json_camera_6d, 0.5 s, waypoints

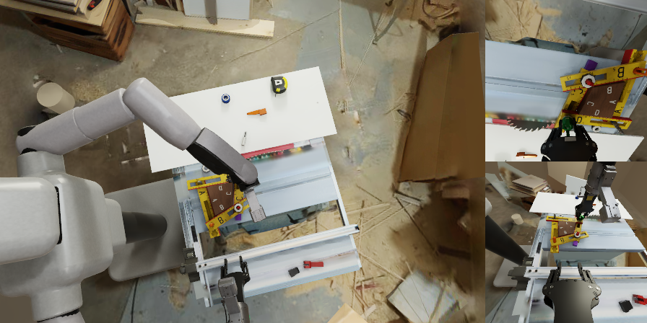R -29 323 984, -11 -65 75, 98 -20 -3, 41. L -13 47 1103, -7 2 100, -92 38 -7, 26. Camera 1135, 0 -19 -98
{"right": {"position": [-0.029, 0.323, 0.984], "rotation": [-0.169, -0.730, -0.662, 0.980, -0.198, -0.032], "gripper": 0.041}, "left": {"position": [-0.013, 0.047, 1.103], "rotation": [0.383, 0.924, 0.003, -0.921, 0.382, -0.070], "gripper": 0.026}}

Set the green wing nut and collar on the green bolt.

{"right": {"position": [-0.029, 0.323, 0.984], "rotation": [-0.168, -0.730, -0.662, 0.980, -0.198, -0.031], "gripper": 0.041}, "left": {"position": [-0.015, 0.048, 1.106], "rotation": [0.383, 0.924, 0.001, -0.921, 0.382, -0.073], "gripper": 0.000}}
